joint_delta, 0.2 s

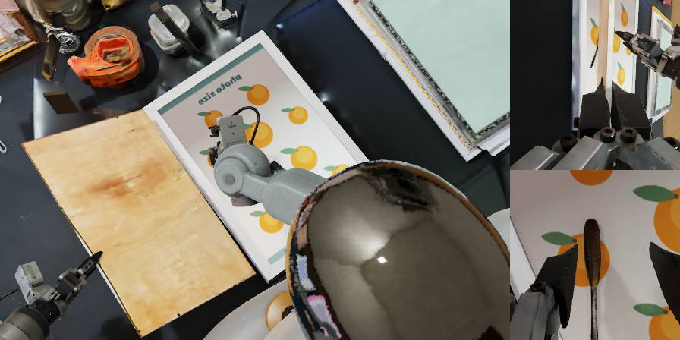R joints -47 88 -5 70 57 -28 56, 494 -71 82, 45 -12 -88, -29 -96 -2, 47. L joints 47 -18 30 -85 -111 23 30, 375 256 234, 41 -75 -53, 7 -55 83, 3. Camera 46 110 1500, 25 -14 -96, -48 -88 0

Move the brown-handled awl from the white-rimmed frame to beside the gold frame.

R534514468418509547479503 L505507501511503498504497
